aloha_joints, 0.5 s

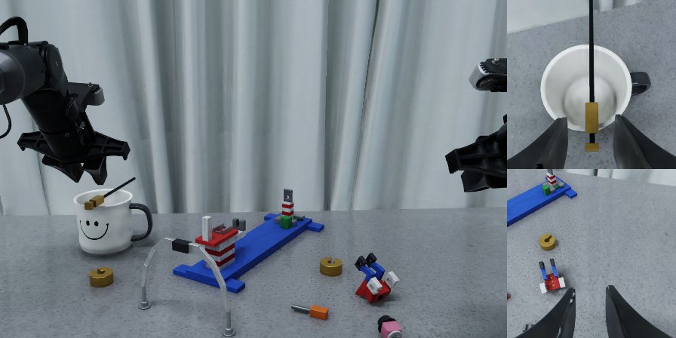R joints -1 54 -55 18 41 -21, 295 -245 197, 79 19 -58, 23 -97 0, 20. L joints -2 108 -106 -7 54 14, 513 258 144, 62 -10 -78, -22 -98 -5, 33. Camera -287 31 369, 96 -3 -27, -3 -100 0
[-0.028, 1.878, -1.858, -0.117, 0.947, 0.236, 0.33, -0.009, 0.943, -0.952, 0.316, 0.716, -0.361, 0.20]

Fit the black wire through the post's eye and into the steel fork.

[-0.026, 1.939, -1.879, -0.147, 0.908, 0.255, 0.26, -0.013, 0.943, -0.952, 0.316, 0.716, -0.366, 0.19]
